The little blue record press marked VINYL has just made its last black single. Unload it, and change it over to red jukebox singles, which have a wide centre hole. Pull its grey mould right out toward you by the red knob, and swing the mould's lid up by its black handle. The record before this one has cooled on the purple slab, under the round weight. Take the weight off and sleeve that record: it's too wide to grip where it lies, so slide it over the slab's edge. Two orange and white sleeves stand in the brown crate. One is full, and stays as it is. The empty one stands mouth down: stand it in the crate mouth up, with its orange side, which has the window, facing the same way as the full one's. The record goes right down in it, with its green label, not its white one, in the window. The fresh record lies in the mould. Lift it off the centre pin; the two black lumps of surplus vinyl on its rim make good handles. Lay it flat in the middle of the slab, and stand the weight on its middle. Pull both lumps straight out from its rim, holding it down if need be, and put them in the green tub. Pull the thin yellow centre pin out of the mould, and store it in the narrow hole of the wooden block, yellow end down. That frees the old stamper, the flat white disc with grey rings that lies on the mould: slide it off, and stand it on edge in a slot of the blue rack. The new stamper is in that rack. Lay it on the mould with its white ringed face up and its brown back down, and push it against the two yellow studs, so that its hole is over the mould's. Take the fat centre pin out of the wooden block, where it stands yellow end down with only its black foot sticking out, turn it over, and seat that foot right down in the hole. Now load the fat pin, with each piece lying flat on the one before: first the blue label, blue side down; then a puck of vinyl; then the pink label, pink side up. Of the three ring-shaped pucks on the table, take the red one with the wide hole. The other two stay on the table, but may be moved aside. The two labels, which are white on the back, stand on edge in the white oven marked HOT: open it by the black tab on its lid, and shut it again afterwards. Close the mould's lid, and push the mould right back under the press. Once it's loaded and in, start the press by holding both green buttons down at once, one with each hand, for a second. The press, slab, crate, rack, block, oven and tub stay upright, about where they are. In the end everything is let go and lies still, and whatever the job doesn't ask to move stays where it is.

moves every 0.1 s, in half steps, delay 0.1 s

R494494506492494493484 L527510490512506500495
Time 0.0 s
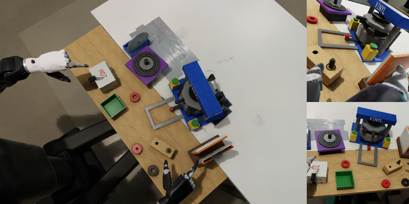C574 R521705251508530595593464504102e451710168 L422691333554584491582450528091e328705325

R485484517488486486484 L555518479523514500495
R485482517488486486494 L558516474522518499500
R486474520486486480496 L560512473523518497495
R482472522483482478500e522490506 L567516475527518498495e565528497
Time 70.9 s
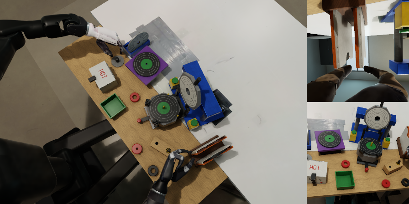C574 R531700255589529535465494593018e471692162 L453719370515587454596498527034e364668362

L497502501
hold
hold
hold
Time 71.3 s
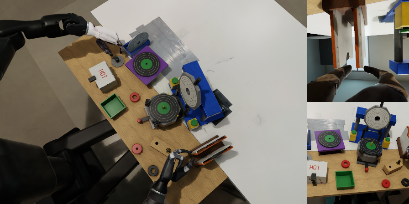C574 R531700255589529535465494593018e471692162 L453719370515587453596498527035e364668362

hold
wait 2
L505482496511504509500
L510464495524508519500
L522444490528512519505
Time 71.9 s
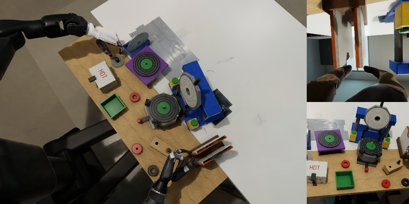C574 R531700255589529535465494593018e471692162 L453719369506591458597505525035e366665363

L526436495529512517505
L526442495531512518505
L530444492531512518500
L542450492532514517505
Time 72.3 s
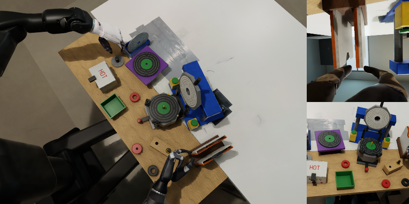C574 R531700255589529535465494593018e471692162 L455711369491596475597514521037e372658364

L553456490530516516505
L559462487530516516505
L562464490531514514500
L562464490531514514505
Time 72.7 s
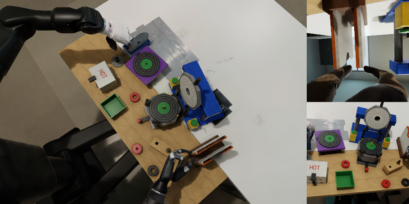C574 R531700255589529535465494593018e471692162 L464704368476597500596524515041e387650362

L560464489531514514505
L564474490531516514505
L568484487532518512500
L570508488529516510500
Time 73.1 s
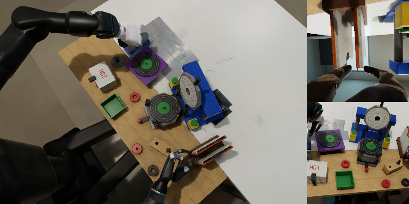C574 R531700255589529535465494593018e471692162 L475700368467592523594531512044e401646356

L567524489524514507500
L559528491519510504500
L540520491512508503500
L533516492509506501500
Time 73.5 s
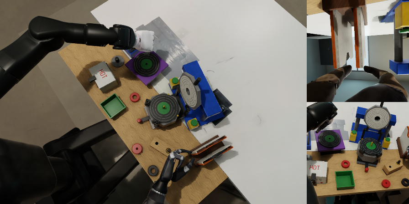C574 R531700255589529535465494593018e471692162 L485705367465586537593534510044e413648348

L530514497509504501500
L528514496509504501500
L525512494507506500500
L521508496507506500500
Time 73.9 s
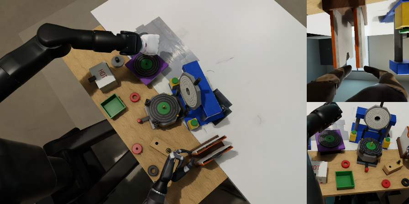C574 R531700255589529535465494593018e471692162 L489708367465584542593534510044e418650344

L517508499504504500500
L517508499504502500500
L517508499504502500500
L516506496504504500500
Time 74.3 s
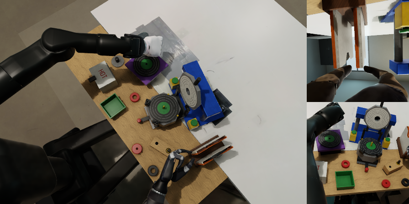C574 R531700255589529535465494593018e471692162 L492710367465582545593535510044e421651341

L511502497
L507500497
L503498499
L504498500
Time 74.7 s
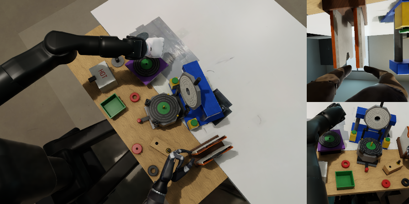C574 R531700255589529535465494593018e471692162 L492711367465582546593535509044e422651340

L504498500
L503498499
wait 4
L502506501
L502512501
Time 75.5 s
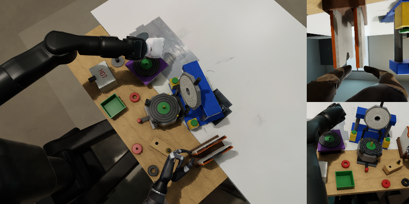C574 R531700255589529535465494593018e471692162 L493711367466582547594534509044e422652339

L500514500
L498518499
L498520499
L497520501
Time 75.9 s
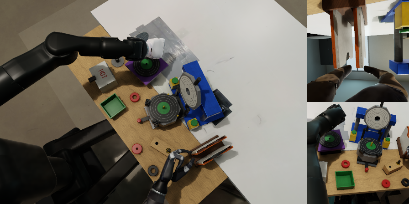C574 R531700255589529535465494593018e471692162 L493712367466582547594534509044e423652339

L497514501
L498508499
L500504500
hold
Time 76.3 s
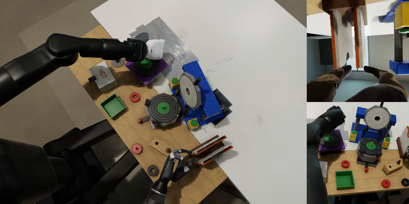C574 R531700255589529535465494593018e471692162 L493714367466582547594534509044e423654339

hold
hold
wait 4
R474496517491490495500 L491502492
R448490532484482488500 L485502486
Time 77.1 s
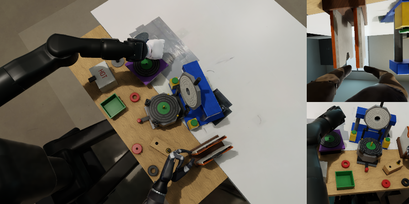C574 R530701256589529537463496593018e471692162 L493714367466582547594534509044e422654339

R449488530484482488500 L483502485
R451484531485482486500 L482502487
R446484535481480484500 L478502487
R450486533484482488500e534460506 L481502489
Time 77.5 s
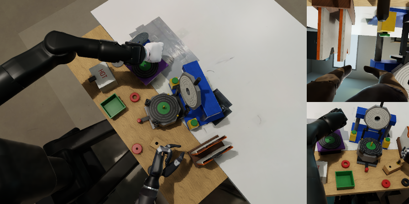C574 R519700263585527545451511586018e474688163 L491714363467581548594533508045e420654341

R453484535485482486500e541454513 L481502489
R450482540482478483500 L478502487
R460478536486482485500 L478502489
R458484540485480486500e540458531 L478502489
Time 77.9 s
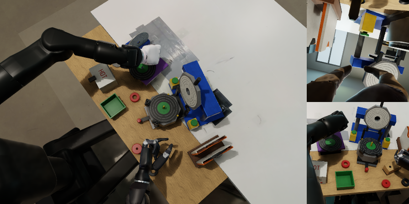C574 R509698269581525552442525578019e480682166 L489714360467582548594533508045e418653344

R450490549481478484500e546452544 L478502487
R463484543485482486500 L481502489
R467482550488480486505 L485502493
R460494560484476484505 L486502496
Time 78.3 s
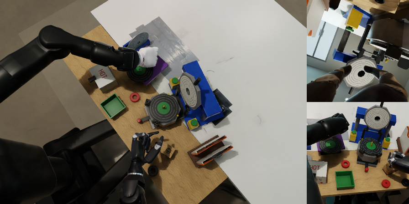C574 R502698276577526559436539566019e486675173 L486714358467582548594533508045e416653345

R462500552488480488500e535458558 L489502498
R462496556488480488500e537448566 L493502500
R463494562482478483500 L493502500
R470486554488482486500 L492502502
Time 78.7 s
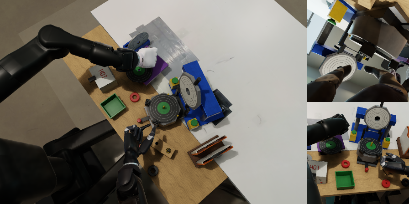C574 R494702285570528566432552551020e492669183 L486714358467582547594533508045e415653346

R462490559488478486500 L495486504
R459498561483476485500 L500472507
R464494556487480487500 L505470508
R461486561488480486500e509434590 L500458519
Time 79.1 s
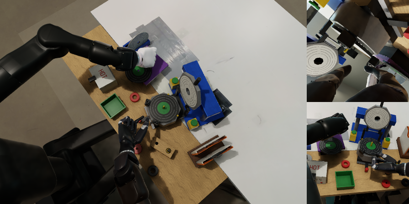C574 R487703294563530571430562536020e495659197 L485712358466581547593535508045e415651347

R458498563482476483500e502430602 L489448531
R463492557488478486500 L489452531
R464486560491480488505 L484450535
R462500556487480487505e484450586 L475450541
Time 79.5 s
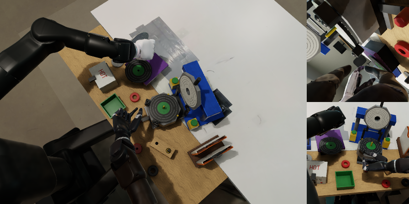C574 R481704303557533576432570521020e495650212 L482705363465581547593535508045e411647350

R459508557484480488500e478444594 L469444551
R459506569483476485500 L481460535
R463508578484474484500 L495478513
R465512566487478487500 L503490499
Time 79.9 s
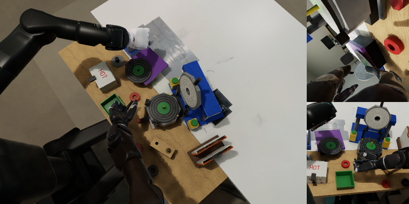C574 R475708313550539578437577502021e491642227 L478699371465581547593534510045e407643353

R465518566487478487500e449462593 L503494495
R466524568483476485500e437460602 L502494497
R471514569484478484500 L504494498e501484498
R467508567488480488500 L503494499e501484498
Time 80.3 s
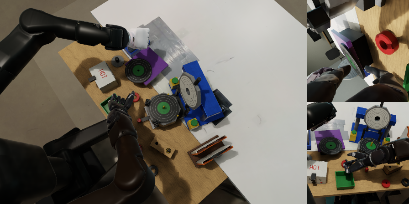C574 R472713324543544579444582485021e483638242 L478699369465581546593535509045e407643353

R470514554489482491500 L503492502
R476518544490486489500e446494559 L503496502
R478516536492488493500e450492552
R480506525494490494500
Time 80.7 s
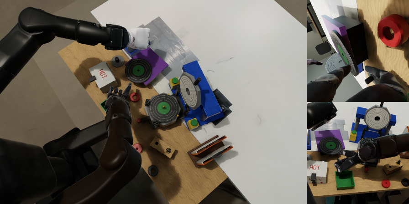C574 R469716332538547579450583475021e475637252 L478698370465581547593535509045e407641353

R484502523496492495500
R487506518495494497500
R489508519495494497500
R488508516497494498500
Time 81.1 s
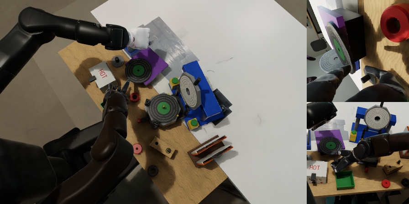C574 R467717335537549579453583470021e470638256 L478698370466581547593535509045e407641353

R488508516498494496500
R489510514495494497500
R489510510497496498500
R491508507
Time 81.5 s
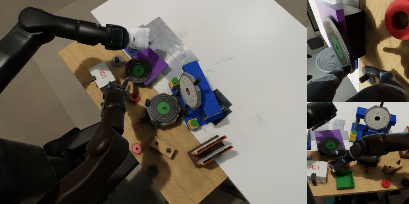C574 R466717338536550579455583468021e467639259 L478698370466581547593535509045e407641353

R493506500
R496504500
R496504500
R497502501
R497502501
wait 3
R500500507
R501498514
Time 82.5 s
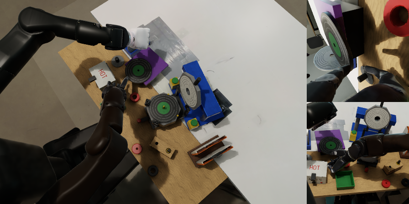C574 R466718338535550579456583467021e466640260 L478698370466581547593535509045e407641353

R507500527
R512500535
R507502527
R500504516
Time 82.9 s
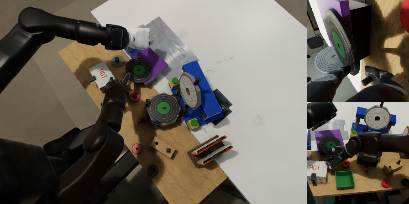C574 R469717344536549579456584468021e463643262 L478698370466581547593535509045e407641353

R497504505
R496504502
R498502499500498500475
R498502499499498502475
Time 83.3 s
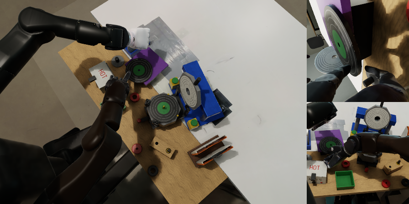C574 R468717345535549580456584468012e462644262 L478698370466581547593535509045e407641353

R501502498499500502493
R498508496497500501495
R496508495497500501495
R496506495497500501495
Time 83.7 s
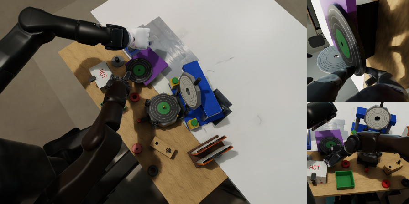C574 R469717346535548580456584468010e462643262 L478698370466581547593535509045e407641353

R496480495
R496452495
R498428499
R505414503
R512406507
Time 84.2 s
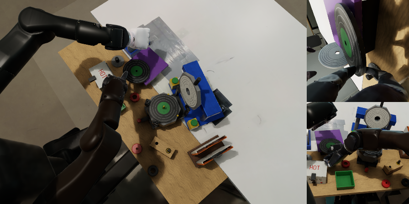C574 R466709344534552579455582465008e463637262 L478698370466581547593535509045e407641353

R511406509
R511432509
R509460508
R506482506
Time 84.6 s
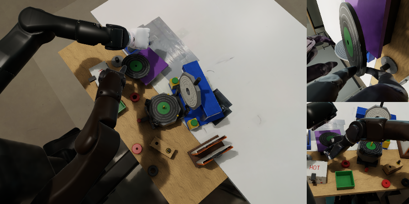C574 R467699344534551579456583466008e463629261 L478698370466581547593535509045e407641353

R504488505
R504488505
R502492504
R503494502
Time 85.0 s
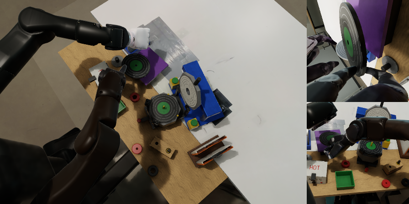C574 R467698344534551579456583466008e463628261 L478698370466581547593535509045e407641353

R502496501
hold
hold
hold
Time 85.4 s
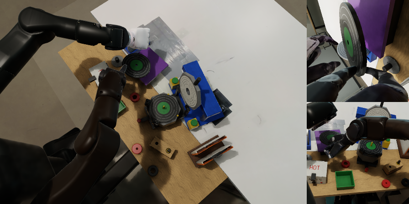C574 R468698344535550579456583466008e465626258 L478698370466581547593535509045e407641353

hold
R514474473504510509497
R527446446508522521497
R550422428511528525497
R565412422512532523497
R567414423512532523497e552426405
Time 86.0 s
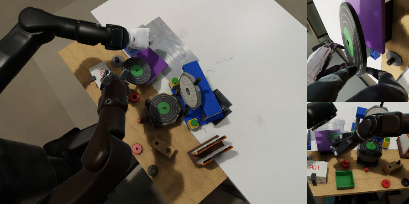C574 R472687333538553576438575479008e473618248 L478698370466581547593535509045e407641353

R561418425512530523497e541430408
R565424427511530521497
R564430429513530522497
R565446434513530522497
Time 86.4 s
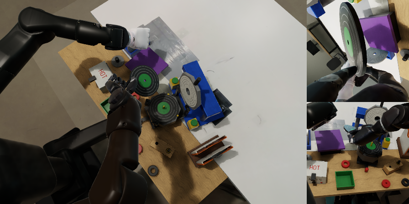C574 R481674320543555572423564497008e481608232 L478698370466581547593535509045e407641353

R565458439511528521497e524476421
R550476455507520516497e512480449
R549482457506520513497
R551482454508524519497
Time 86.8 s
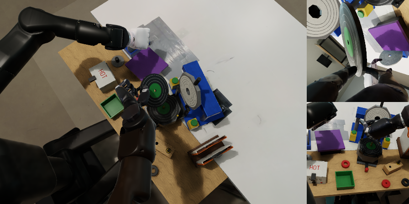C574 R490669311547557567416553513008e486605220 L478698370466581547593535509045e407641353

R544486461507518516497
R551488458507520516497
R551488454508524521497
R542490460507518516497
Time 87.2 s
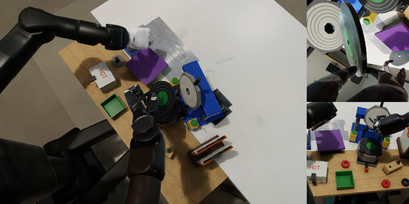C574 R498666303548560563413541527008e488605211 L478698370466581547593535509045e407641353

R546492458507518516497
R549488453508522521497
R542492460507518516497
R549490457507520516497
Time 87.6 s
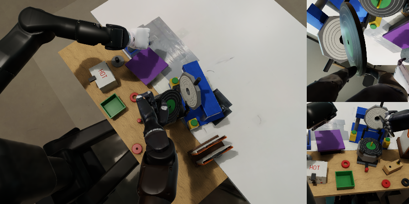C574 R506663296549563561413530539008e490606202 L478698370466581547593535509045e407641353

R550490451508524521497e502500457
R542492460507520516497e499496467
R549492457505520515497
R552486456508522519497
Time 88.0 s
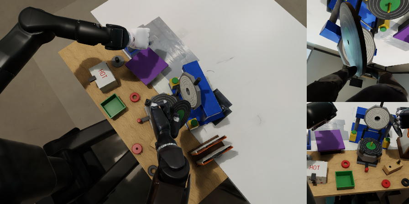C574 R513662289549566557416518551008e491607196 L478698370466581547593535509045e407641353

R545492464506518513497
R550506463505518515497
R554514460507520520497
R548516466506518517497
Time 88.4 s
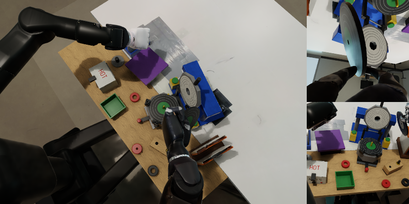C574 R523660282548569554422504563008e491609191 L478698370466581547593535509045e407641353

R552522464506520517497
R558526465507520520497
R554528467504518516497
R554532467504520516497
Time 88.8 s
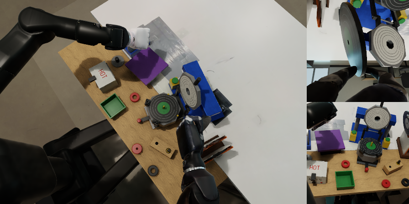C574 R534663276547572551431493572008e493613188 L478698370466581547593535509045e407641353

R553532469505520519497e508522507
R553532469504518516497e508520510
R546532474502516513497
R534528483502512513497
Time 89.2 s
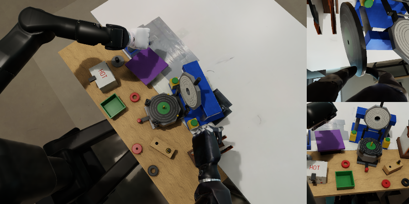C574 R543667271545575549442482580008e494617188 L478698370466581547593535509045e407641353

R527526486502510513497
R522522490502508508497
R516518493501504505497
R513516494500504507497e501504517
